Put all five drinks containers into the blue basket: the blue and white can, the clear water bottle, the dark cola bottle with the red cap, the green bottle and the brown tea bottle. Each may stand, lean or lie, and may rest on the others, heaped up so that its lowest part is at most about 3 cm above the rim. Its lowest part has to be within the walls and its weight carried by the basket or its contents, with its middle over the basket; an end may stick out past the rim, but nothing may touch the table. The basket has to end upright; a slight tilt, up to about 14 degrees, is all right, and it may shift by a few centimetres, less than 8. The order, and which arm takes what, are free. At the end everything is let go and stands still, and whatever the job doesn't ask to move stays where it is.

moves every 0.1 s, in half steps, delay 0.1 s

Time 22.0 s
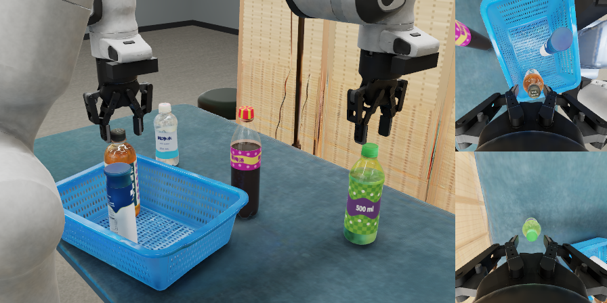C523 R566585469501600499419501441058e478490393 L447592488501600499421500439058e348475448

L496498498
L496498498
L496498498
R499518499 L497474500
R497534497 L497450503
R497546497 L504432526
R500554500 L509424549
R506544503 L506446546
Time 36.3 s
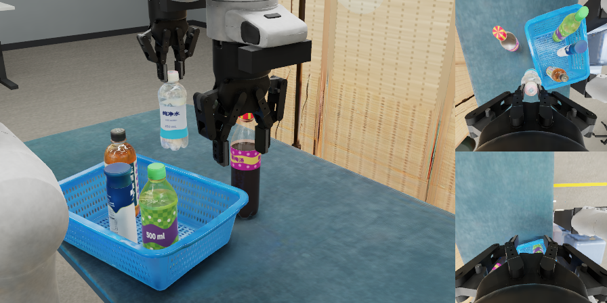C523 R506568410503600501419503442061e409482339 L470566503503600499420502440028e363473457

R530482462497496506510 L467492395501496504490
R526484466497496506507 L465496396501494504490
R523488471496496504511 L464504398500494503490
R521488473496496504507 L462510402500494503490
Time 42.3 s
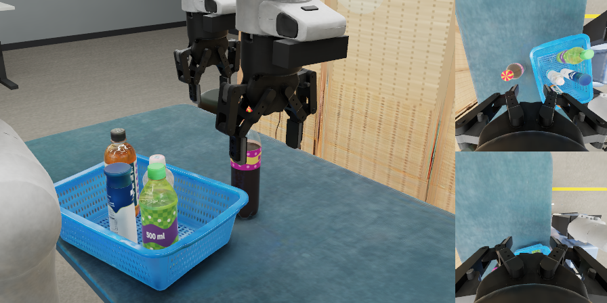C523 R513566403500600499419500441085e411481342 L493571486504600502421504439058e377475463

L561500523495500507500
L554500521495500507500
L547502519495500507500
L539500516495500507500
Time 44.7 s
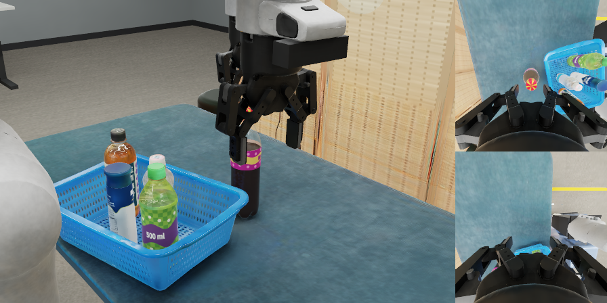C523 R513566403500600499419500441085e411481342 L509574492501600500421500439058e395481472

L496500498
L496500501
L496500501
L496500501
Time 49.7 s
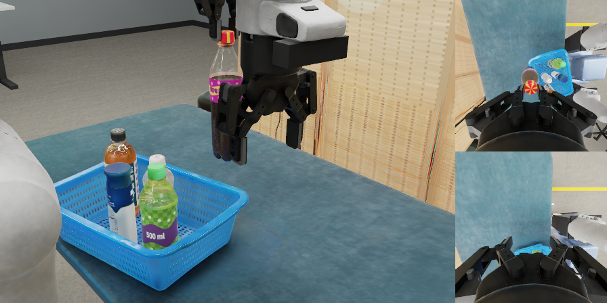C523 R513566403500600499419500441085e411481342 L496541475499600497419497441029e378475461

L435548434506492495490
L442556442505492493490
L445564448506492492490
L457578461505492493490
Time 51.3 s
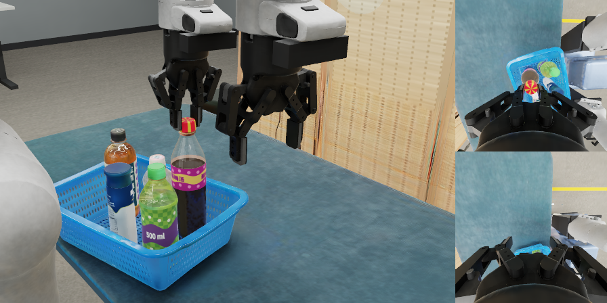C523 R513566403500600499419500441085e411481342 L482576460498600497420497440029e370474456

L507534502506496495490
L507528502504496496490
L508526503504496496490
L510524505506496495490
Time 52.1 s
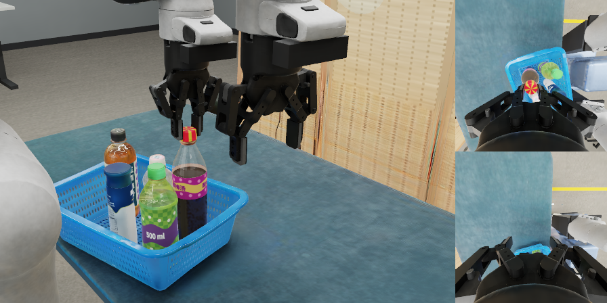C523 R513566403500600499419500441085e411481342 L482579460499600497420497440029e371474456

L506510513506496495529
L505512512504496496522
L504514513506496497513
L504516513506496497500
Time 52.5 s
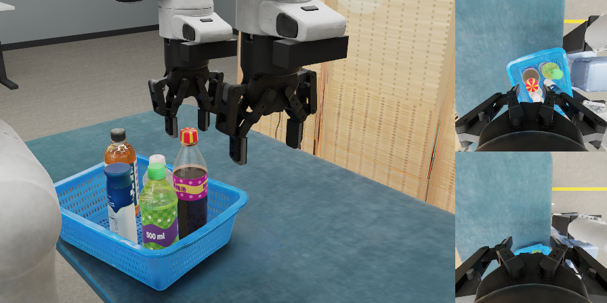C523 R513566403500600499419500441085e411481342 L482578460500600497420498440056e371474456

L504518513506496497500
L504518513506496497500
L502518511504496499500
L500518508
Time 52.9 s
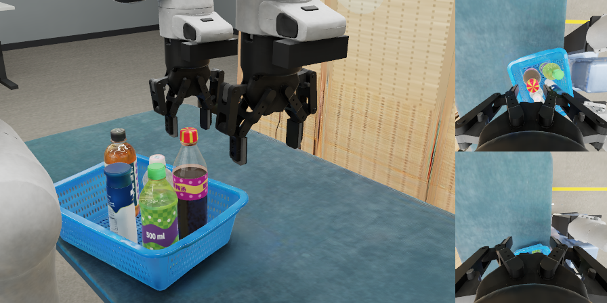C523 R513566403500600499419500441085e411481342 L483579461501600499421500439058e371474456

L498516507
L498510504
L500504503
hold
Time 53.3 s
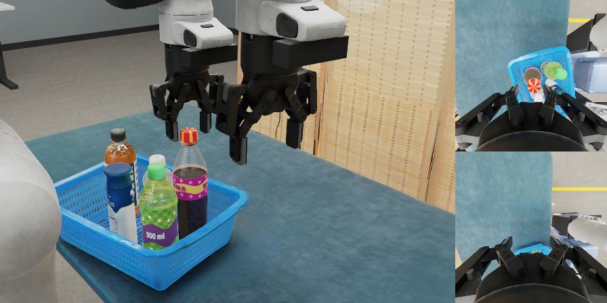C523 R513566403500600499419500441085e411481342 L482581461501600499421500438058e371474456

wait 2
L499478501
L496456504
L481432517
L465412529
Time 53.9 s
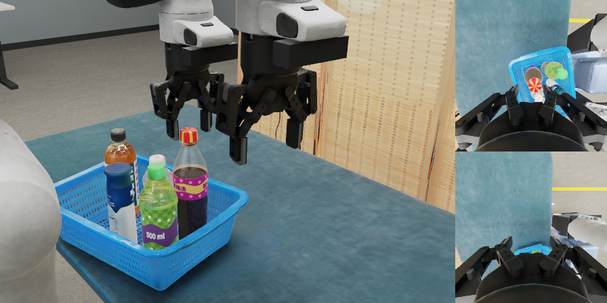C523 R513566403500600499419500441085e411481342 L483579462502600500422501438058e370474456

L449402539500502503504
L440400544
L440410538497504503527
L442422531494506503523
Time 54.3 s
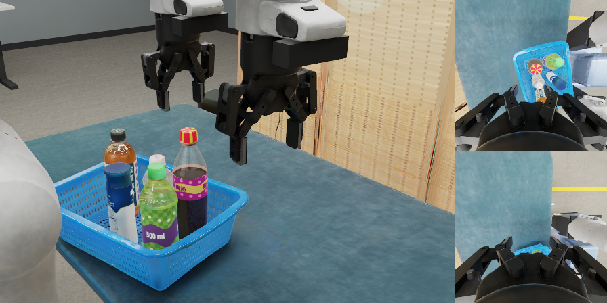C523 R513566403500600499419500441085e411481342 L477566471502600503422503437065e362474453

L457446512491506502521
L470468497491506502512
L479486486490504504500
L484494482490504504500
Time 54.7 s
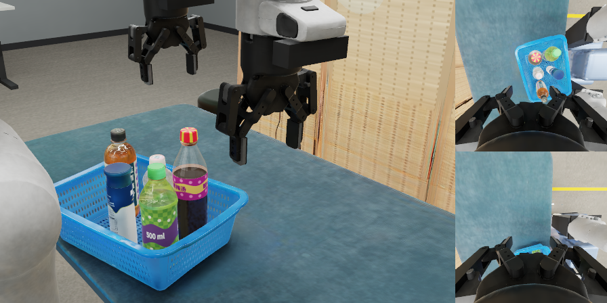C523 R513566403500600499419500441085e411481342 L474560475503600504422505437085e356474451

L485496481490504504500
L485496481490504504500
L488494487493504504500
L490494492
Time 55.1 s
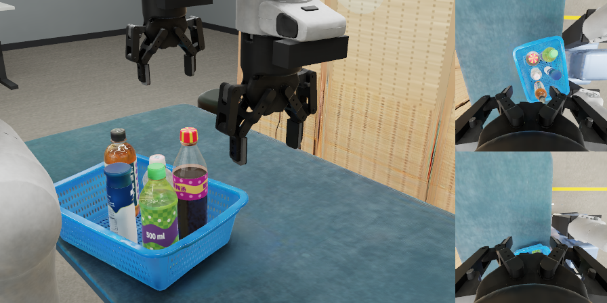C523 R513566403500600499419500441085e411481342 L472560473501600500421501438085e356474451

L496494496
L499494499
hold
hold
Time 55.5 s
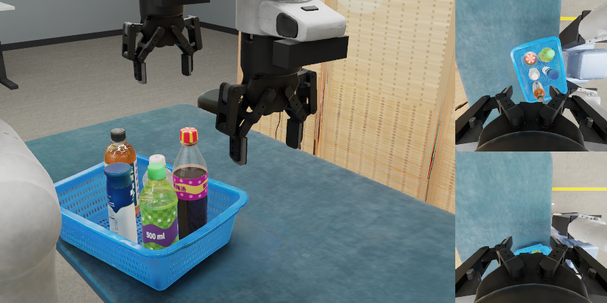C523 R513566403500600499419500441085e411481342 L471559472501600499421500439085e355474451

hold
hold
hold
hold
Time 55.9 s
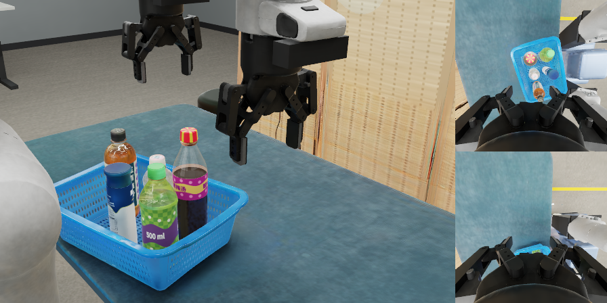C523 R513566403500600499419500441085e411481342 L471559472501600499421500439085e355474451

hold
hold
hold
hold
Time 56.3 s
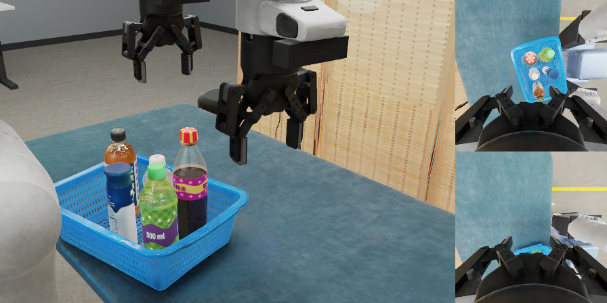C523 R513566403500600499419500441085e411481342 L471559472501600499421500439085e355474451

hold
hold
hold
hold
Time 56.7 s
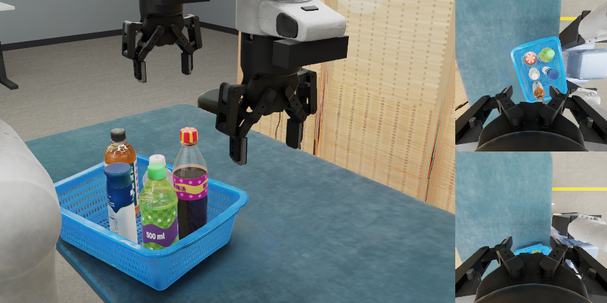C523 R513566403500600499419500441085e411481342 L471559472501600499421500439085e355474451

done
